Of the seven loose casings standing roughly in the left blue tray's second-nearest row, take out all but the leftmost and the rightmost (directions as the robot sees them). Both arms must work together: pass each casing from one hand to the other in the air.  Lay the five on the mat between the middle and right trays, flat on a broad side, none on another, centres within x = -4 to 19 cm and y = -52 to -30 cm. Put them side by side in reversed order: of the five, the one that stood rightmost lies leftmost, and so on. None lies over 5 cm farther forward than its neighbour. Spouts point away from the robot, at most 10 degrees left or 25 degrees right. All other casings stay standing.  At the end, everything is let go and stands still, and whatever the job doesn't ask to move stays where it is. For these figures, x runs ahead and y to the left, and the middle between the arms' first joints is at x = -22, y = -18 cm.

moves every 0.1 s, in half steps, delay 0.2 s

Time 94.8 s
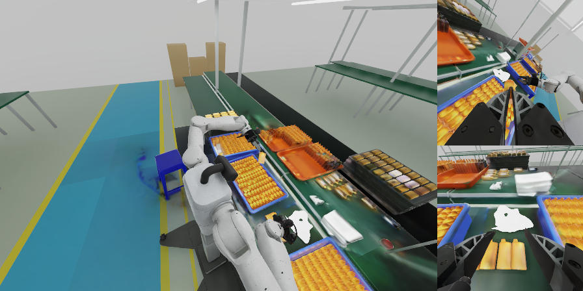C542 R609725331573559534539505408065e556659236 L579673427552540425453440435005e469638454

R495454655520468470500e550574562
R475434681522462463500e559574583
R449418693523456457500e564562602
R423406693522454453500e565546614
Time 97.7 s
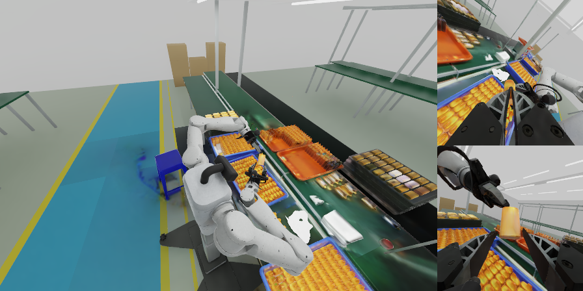C542 R575686414543487589587481455056e581680286 L577673423552540425453441435005e466637454

R502498506501502502500 L496500495
R502498503501502502460
R503498500500500500460
R503500500500500500460
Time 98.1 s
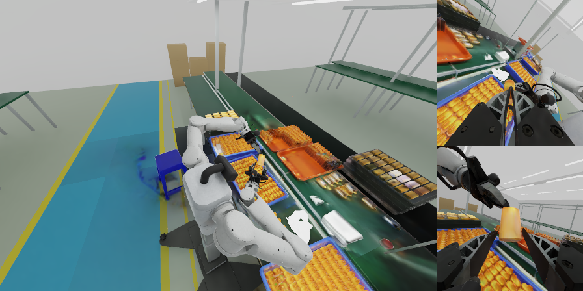C542 R575685415544486589587481454042e581680286 L577673423552540425453441435005e466637454

R501500502500500500460
R503500500500500500460
R502500499500500500460
L499500498500500500517
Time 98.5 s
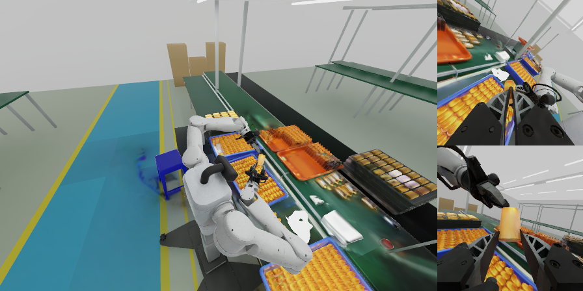C542 R575685415544487589587481454040e581680286 L577673423553540425453441435005e466637454

L499500498500500500517
L499500498500500500513
hold
hold
hold
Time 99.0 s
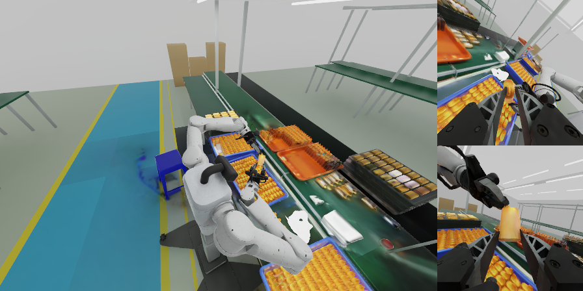C542 R576685415544487589587481454040e580680286 L577673422552540425453440435021e465637454

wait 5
R511508491498504504490e497502492
R542532463494514515490e490510467
R580568421487530525490e477516434
R606602376481542535490e462518408
R608626336478550540490e449510388
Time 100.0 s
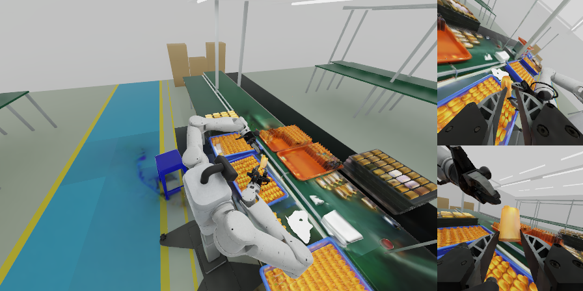C542 R585692407554496584583487446040e577681278 L577673422553540425453441435021e465637454

R596640297472554542490e439496378
R572640273466554541490e433476377
R546626261462552536490e432456386
R518602267462546532490e438442404
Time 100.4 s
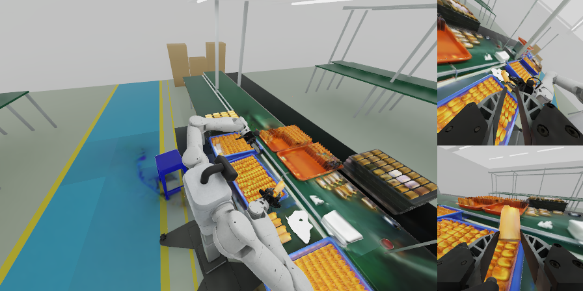C542 R606720366578530555559495419040e567679256 L577673422553540425453441435021e465637454

R498576287462540526490e447432422
R487550323467530520490e461434442
R483530369475520514490e474446462
R487514421483512508490e485466481
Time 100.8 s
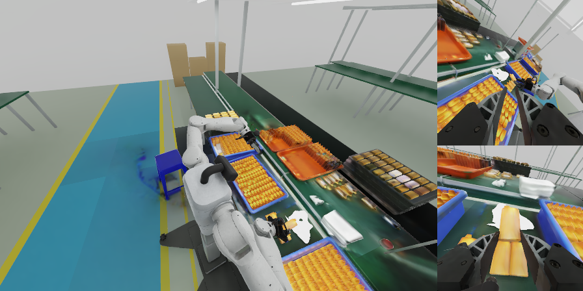C542 R607737319580557517534480408040e556668239 L577673422553540425453441435021e465637454

R494504472492504503490e495490494
R498500497
hold
hold
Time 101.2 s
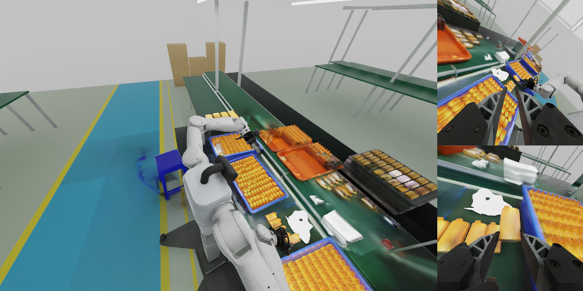C542 R606738313580560511531476408040e554663235 L577673422553540425453441435021e465637454

hold
R497514492494500512490
R497524487488500524490
R504514489489500519490
R509512488489502519490
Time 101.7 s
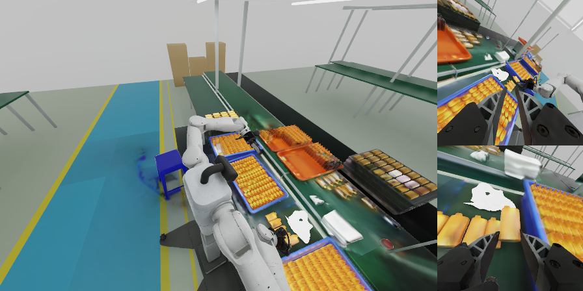C542 R604742311572569508534474410040e554662235 L577673422553540425453441435021e465637454

R505520486488502524490
R508512491491500517490
R507514490489500519490
R503520488488500524490
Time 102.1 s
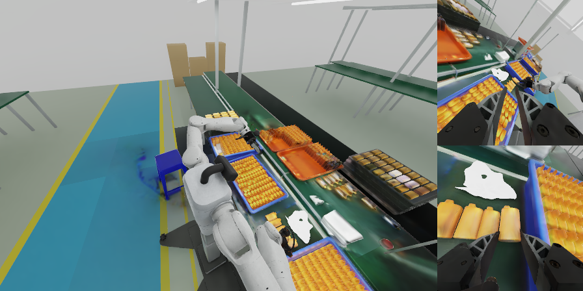C542 R604746308560580501538472412040e556661236 L577673422553540425453441435021e465637454

R508512491494500515490
R509506495
R503506498
R502504499500502500514
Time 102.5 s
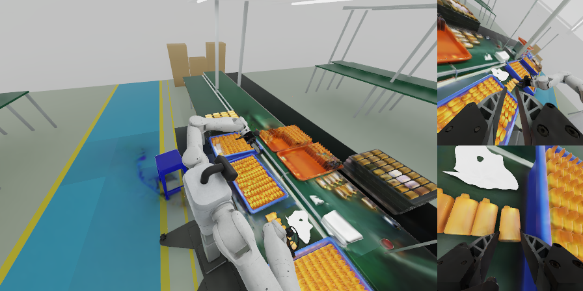C542 R604748307552585498541472413040e556662237 L577673422553540425453441435021e465637454

R500504500498502501507
R500504500498500501505
hold
hold
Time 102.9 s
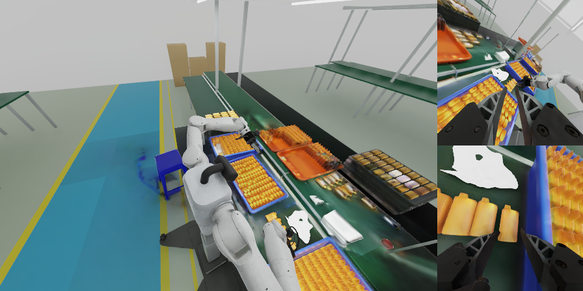C542 R604749307552586497541472413047e557662237 L577673422553540425453441435021e465637454

hold
R498488501
R498478504
R500476507
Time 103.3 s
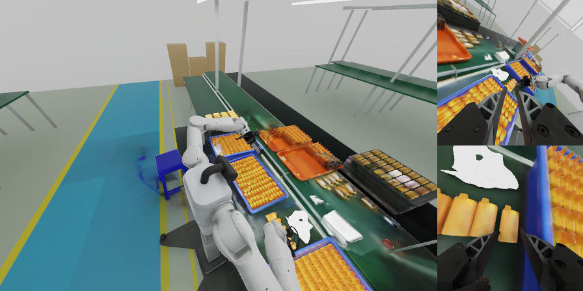C542 R604749306552586496541472413047e557662237 L577673422553540425453441435021e465637454

R503476510504500495500
R503474513504500492500
R504472515505498491500
R505472516505498491500
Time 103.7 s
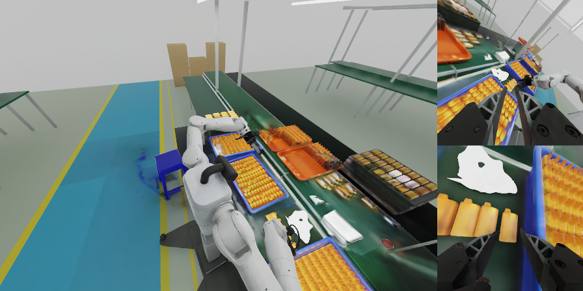C542 R605743308555584498540472412047e556661236 L577673422553540425453441435021e465637454

R504472515505500491500
R502470516504500489500
R504472515504500489500
R503480513505500494500
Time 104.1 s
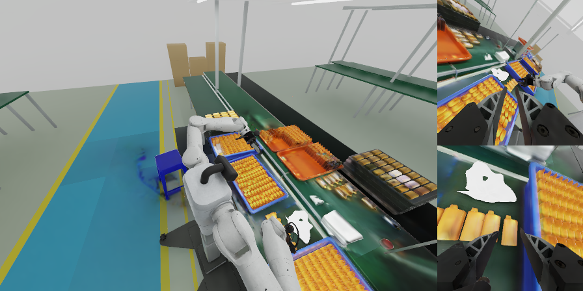C542 R606738311560580500538472412047e556660236 L577673422553540425453441435021e465637454

R505480514505498491519
R509476515507498487519
R507478515507500487510
R507480515506500485500
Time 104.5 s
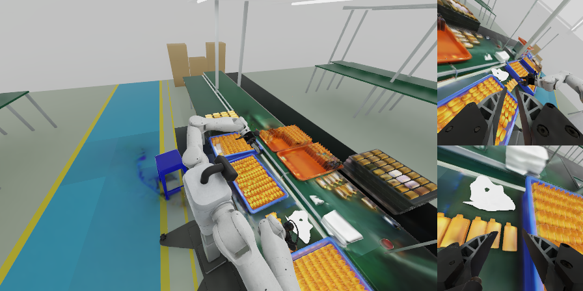C542 R608733314566575504536473411064e556660236 L577673422553540425453441435021e465637454

R501488512505500491500
R501490512507498492500
R507484515507498487500
R507482512506500485500
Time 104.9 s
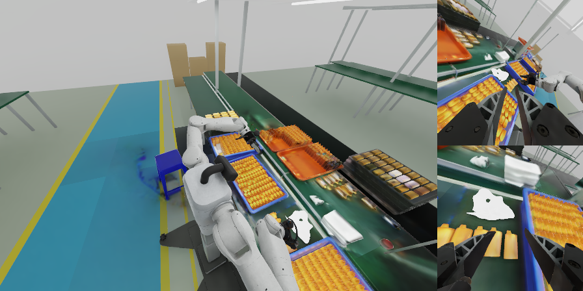C542 R610728317574566508533474409065e556661236 L577673422553540425453441435021e465637454

R505484516507500487500
R501490512507500492500
R496500505
R496502501
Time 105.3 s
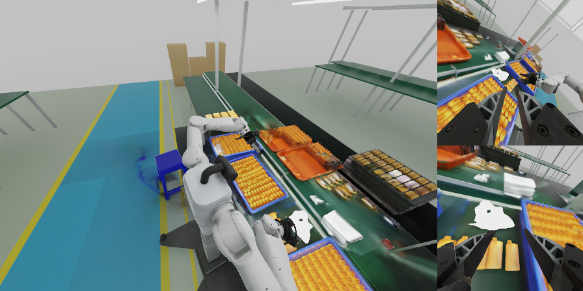C542 R612725319580559511530476408065e556662237 L577673422553540425453441435021e465637454

R496502501
R496502501
R496502501
hold
hold
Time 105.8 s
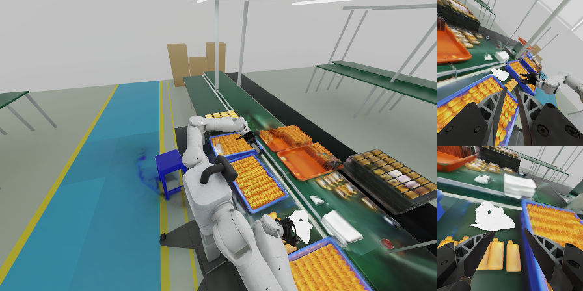C542 R612725319580560511530476408065e556662237 L577673422553540425453441435022e465637454

hold
hold
hold
hold
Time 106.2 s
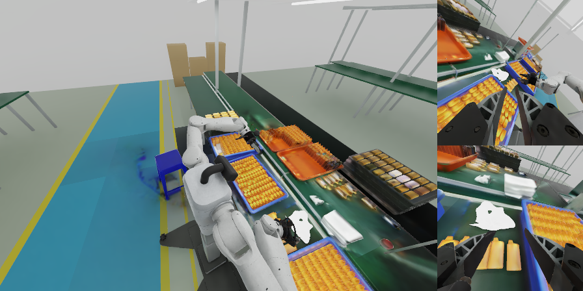C542 R612725319579560511530476408065e556662237 L577673422553540425453441435022e465637454

hold
hold
hold
hold
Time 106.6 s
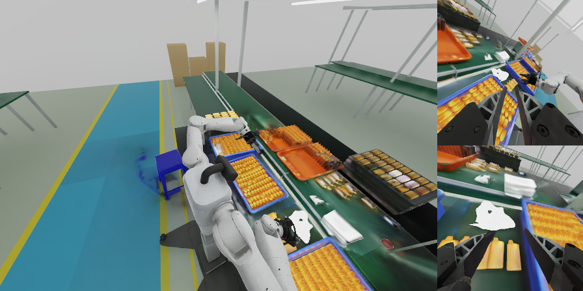C542 R612725319579560511530476408065e556662237 L577673422553540425453441435022e465637454

hold
hold
hold
hold
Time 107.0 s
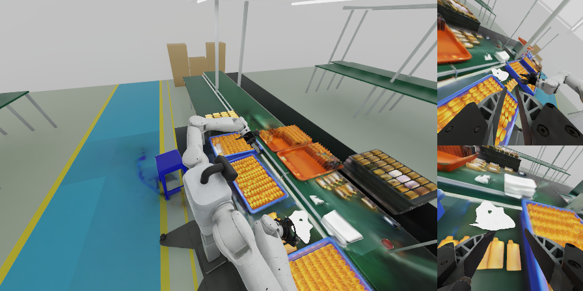C542 R612725319579560511530476408065e556662237 L577673422553540425453441435022e465637454

done
